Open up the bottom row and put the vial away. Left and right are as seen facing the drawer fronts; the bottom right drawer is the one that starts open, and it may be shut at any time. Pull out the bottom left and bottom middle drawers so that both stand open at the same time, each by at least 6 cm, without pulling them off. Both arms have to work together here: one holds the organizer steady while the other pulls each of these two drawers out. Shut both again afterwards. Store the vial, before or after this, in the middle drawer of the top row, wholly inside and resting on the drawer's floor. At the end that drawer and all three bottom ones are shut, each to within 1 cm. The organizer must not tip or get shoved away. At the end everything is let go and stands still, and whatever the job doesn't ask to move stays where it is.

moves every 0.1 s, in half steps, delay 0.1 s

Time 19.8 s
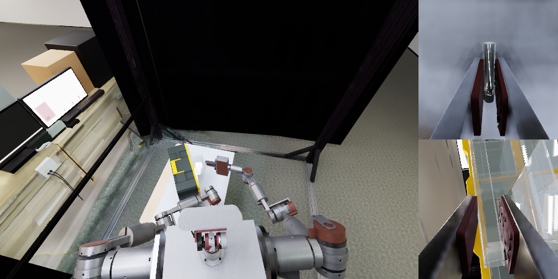C548 R487776444405509531505599486015e584761343 L501846395509599509533506406007e432752337

L500496500500500500506
L502488500
L498480500
L498474500e501512484
L500474500e505512482
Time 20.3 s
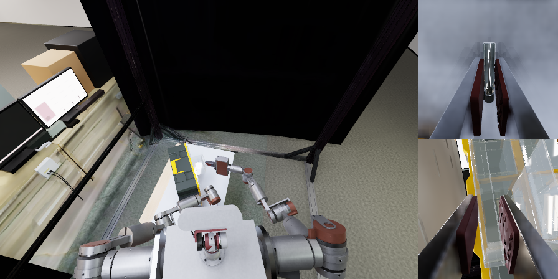C548 R487776444405509531505599486015e584761343 L500843395508599509533506406008e432752337

L502472496
L500472500
L500472500
L500484500
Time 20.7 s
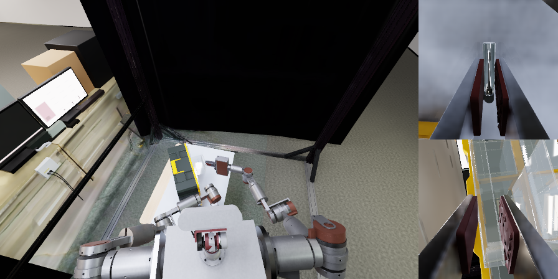C548 R487776444405509531505599486015e584761343 L501837394509599509532506406008e432753336

hold
hold
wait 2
L495478518504498500500e495494510
L482420561514492503500e484478531
